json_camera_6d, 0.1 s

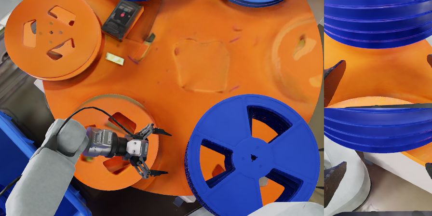R 427 168 1139, -80 7 59, 9 -97 23, 100. L 23 130 1149, 86 19 47, -9 97 -22, 100. Camera 1206, 0 -23 -97
{"right": {"position": [0.427, 0.168, 1.139], "rotation": [-0.588, -0.239, -0.773, 0.091, -0.969, 0.231], "gripper": 0.100}, "left": {"position": [0.023, 0.130, 1.149], "rotation": [0.502, -0.145, -0.853, -0.092, 0.971, -0.219], "gripper": 0.100}}

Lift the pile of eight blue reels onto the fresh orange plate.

{"right": {"position": [0.406, 0.172, 1.156], "rotation": [-0.585, -0.241, -0.774, 0.094, -0.969, 0.230], "gripper": 0.100}, "left": {"position": [0.047, 0.138, 1.164], "rotation": [0.499, -0.148, -0.854, -0.094, 0.970, -0.223], "gripper": 0.100}}
